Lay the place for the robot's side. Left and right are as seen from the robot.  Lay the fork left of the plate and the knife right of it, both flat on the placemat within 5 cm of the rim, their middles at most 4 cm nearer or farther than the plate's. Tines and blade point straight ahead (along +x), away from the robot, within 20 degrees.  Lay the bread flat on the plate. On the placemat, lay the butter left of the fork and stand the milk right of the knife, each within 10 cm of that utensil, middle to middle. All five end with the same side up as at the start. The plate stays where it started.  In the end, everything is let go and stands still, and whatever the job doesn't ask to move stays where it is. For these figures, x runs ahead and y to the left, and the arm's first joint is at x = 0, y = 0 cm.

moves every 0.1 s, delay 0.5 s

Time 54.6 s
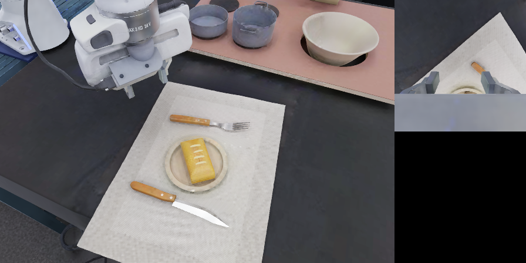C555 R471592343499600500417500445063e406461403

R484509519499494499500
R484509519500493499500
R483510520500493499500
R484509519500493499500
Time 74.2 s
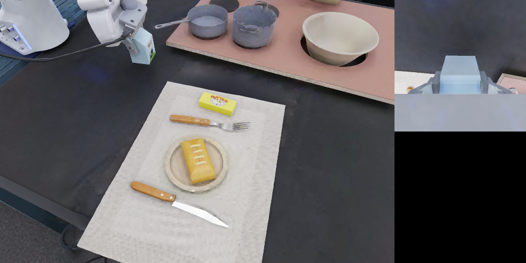C555 R460599386523597493480498402048e394456408

R510493459500502499490
R507504478
R508503478500501500490
R507502471
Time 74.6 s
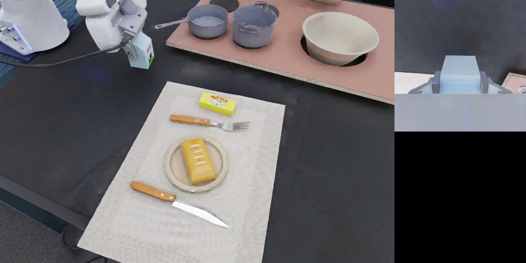C555 R461598379521598495479500402048e388457400

R505505471501501500490
R506504473
R507503473499501500490
R507503473500502500490
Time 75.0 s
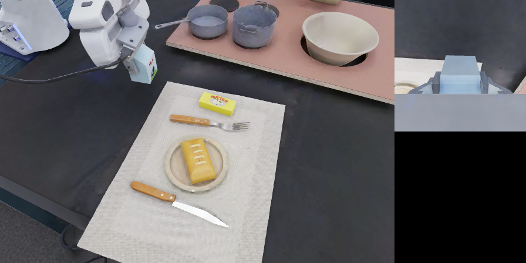C555 R464595363521597494476499403048e382460391

R507504473
R507503473500501500490
R506503472
R506503473500501500490
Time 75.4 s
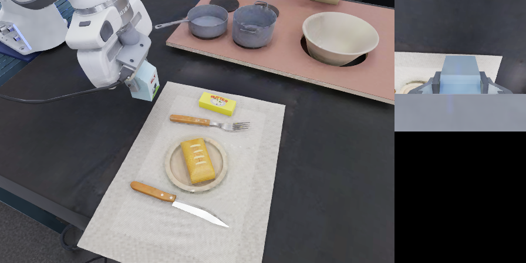C555 R466596351521598494474500403048e381464382

R508503472500502500490
R507503472
R507503473500501500490
R507504473
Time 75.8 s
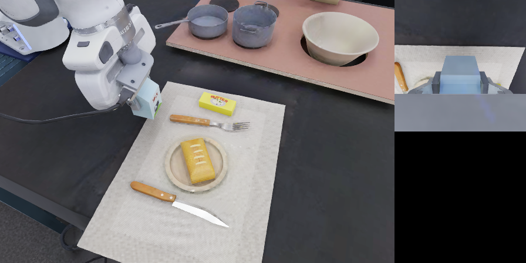C555 R468598340521598494472500404048e380469376

R507504472500501499490
R507503473500502499490
R507502472
R507502472501501500490
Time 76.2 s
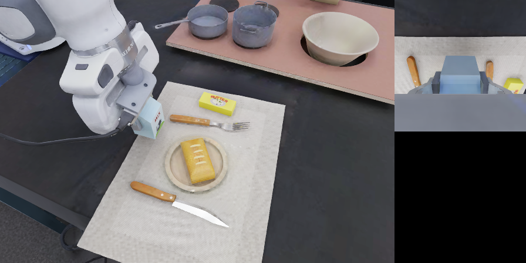C555 R471599328521598493469499405049e380474370

R508503472e507513490
R507504472500501500490e508512491
R508503473500502500490
R508503473
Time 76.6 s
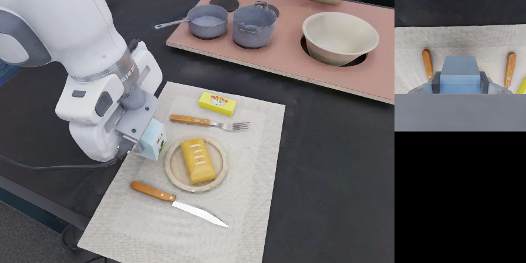C555 R473600316521597492467499406049e380480364

R506503471500502500490
R506503471
R508503473
R508503473501501499490
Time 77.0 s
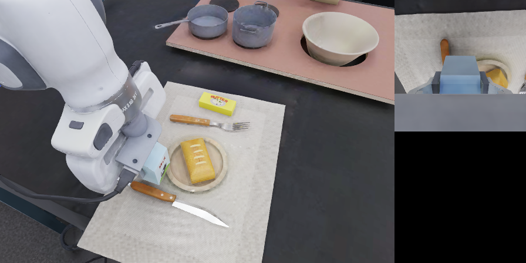C555 R475602305521597492465500406049e382485360

R504502483
R504502486500501500490
R504503486
R505504482
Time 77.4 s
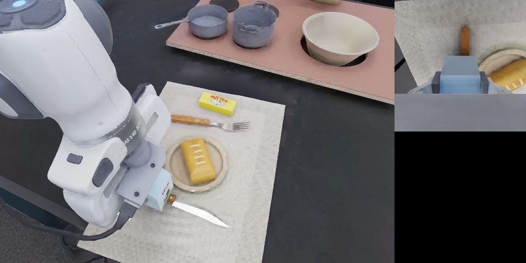C555 R477603293520598491463499407049e384491356

R504503490
R502504495500501499490
R502505497
R502507495
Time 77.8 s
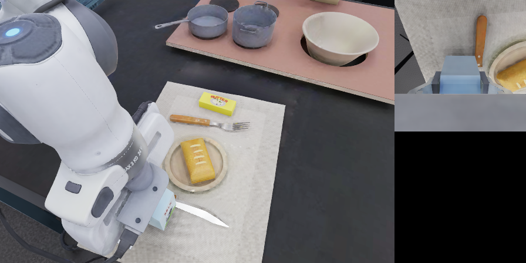C555 R478604286520598491462500408049e385497353

R503506494500501500490
R502502496
R502503498
R501505500
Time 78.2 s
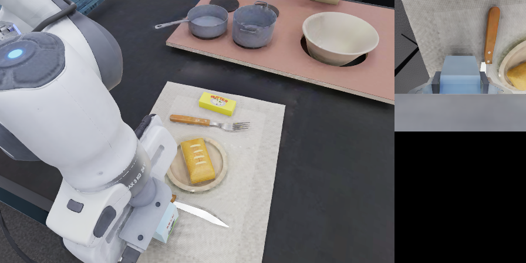C555 R479606282520598491461500408049e387500352

R501507499
R502503499500500499516
R502500499500500499516
R501499499500500500511
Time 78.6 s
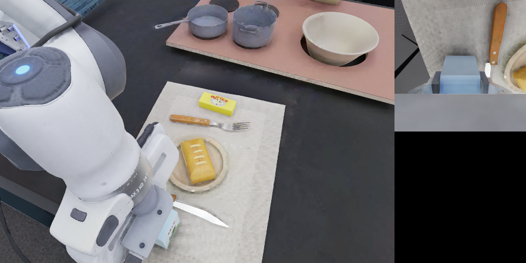C555 R480609280520598491460500408049e388502351

hold
hold
hold
hold
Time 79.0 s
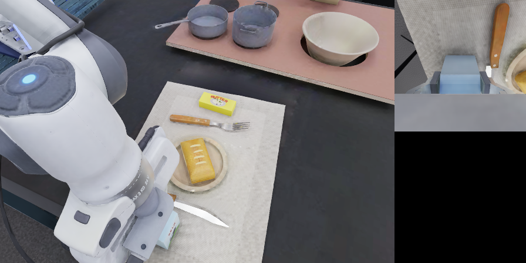C555 R480611280520598491460500408057e388503350

hold
R501486500
R501473500
R489458505
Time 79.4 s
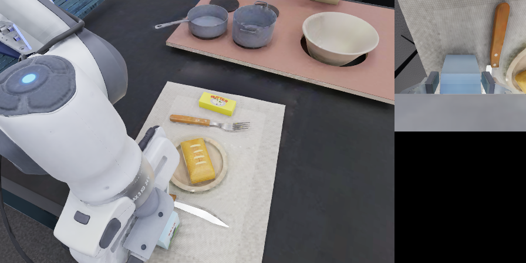C555 R480611280520598491460500408063e388503351

R478455511
R464461517
R457468520
R456473522
R459473522
R464475520
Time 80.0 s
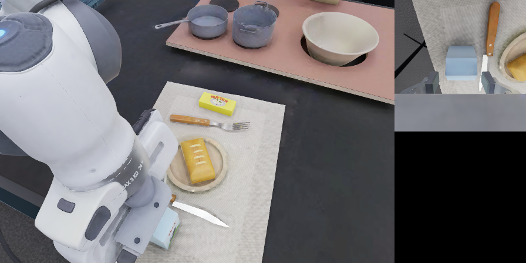C555 R478598280520598491460499408063e385496354

R466477518e486470533
R470480516e491474532
R473481515
R486490510
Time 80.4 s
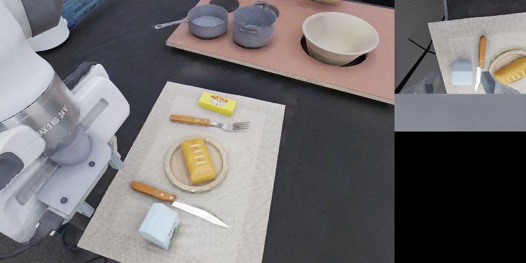C555 R461585287520598491460500408063e373481364

R494498504
R501502502
hold
hold
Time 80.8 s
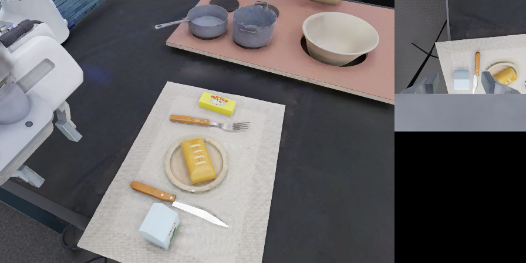C555 R448575293520598491460500408063e367470375

hold
hold
hold
hold
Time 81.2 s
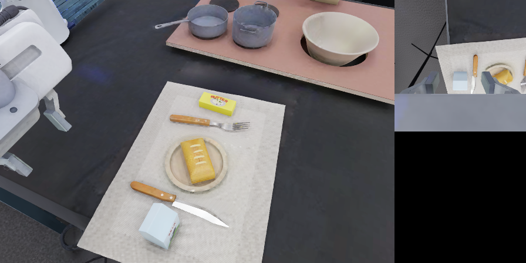C555 R446573295520598491461500408063e366468379

hold
hold
hold
hold
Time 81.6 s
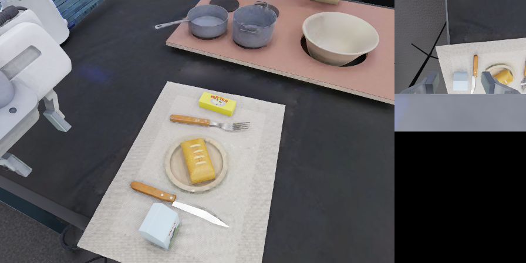C555 R446573295520598491460500408063e366468379

hold
hold
hold
hold
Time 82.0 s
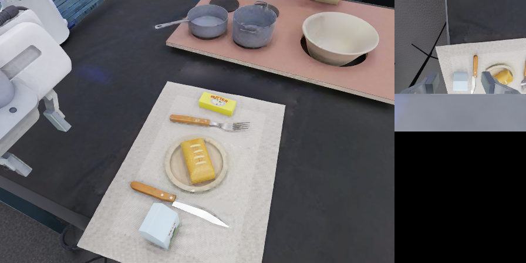C555 R445573295520598491460500408063e366467379

done
